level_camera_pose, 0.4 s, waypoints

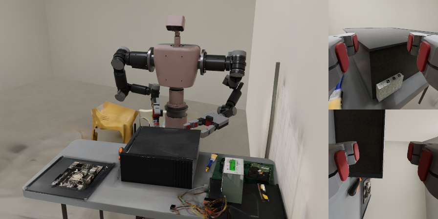R -43 756 1842, 7 3 -100, 1 -100 -3, 106. L 168 757 1710, -70 3 -72, -72 0 70, 106. Camera 912, 0 34 94, 100 0 0
R489689710507503400501400497106 L542689677430503428428500570106

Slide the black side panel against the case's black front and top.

L541689677431503428428500569106
